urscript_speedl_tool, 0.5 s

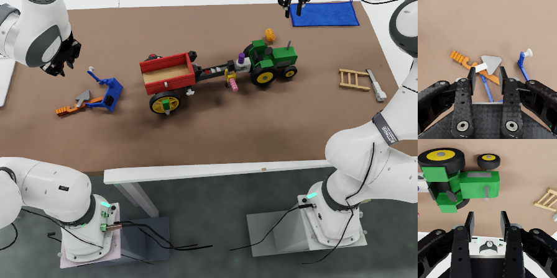R 292 685 824, 9 93 -36, 98 -1 22, 39. L -461 726 612, -30 94 18, 56 2 83, 35. Camera 914, 0 90 44, 100 0 0

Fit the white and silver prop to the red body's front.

speedl(in_tool([0.000, 0.000, 0.000, 0.00, 0.00, 0.00]), a=5) # right
rq_move(139) # right
speedl(in_tool([0.000, -0.001, 0.001, 0.00, 0.00, 0.00]), a=5) # left
rq_move(152) # left
